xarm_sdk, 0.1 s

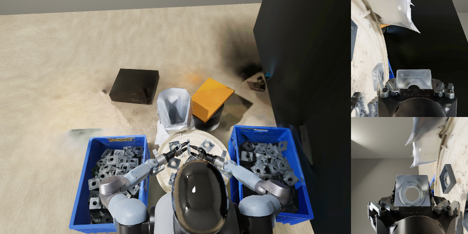R 502 -31 135, 49 87 0, 0 0 -100, 94. L 533 -30 135, 50 -87 0, 0 0 100, 76. Camera -100 46 1399, 57 0 -82, -3 -100 -3
right.set_servo_cartesian([502.2, -31.2, 135.2, -90.0, 0.2, -29.4])
right.set_gripper_position(776)
left.set_servo_cartesian([533.5, -30.3, 134.7, 90.1, -0.2, 30.0])
left.set_gripper_position(622)

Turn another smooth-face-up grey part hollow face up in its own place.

right.set_servo_cartesian([502.3, -31.5, 135.0, -90.0, 0.3, -29.4])
right.set_gripper_position(850)
left.set_servo_cartesian([533.5, -30.2, 135.0, 90.0, -0.1, 30.0])
left.set_gripper_position(286)
